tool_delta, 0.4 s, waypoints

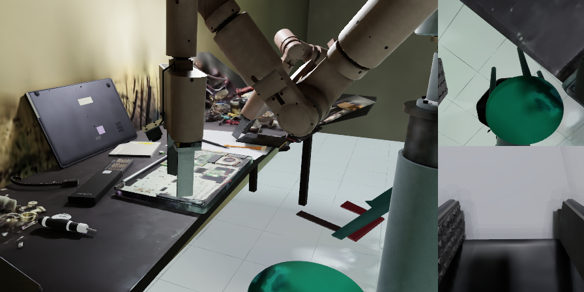R 75 340 1213, -47 85 25, 47 0 88, 59. L -67 243 580, -5 100 2, -29 -3 96, 82. Camera 364, 0 31 95, 100 0 0

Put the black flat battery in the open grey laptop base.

R497501479499503494499 L500500500500500500499
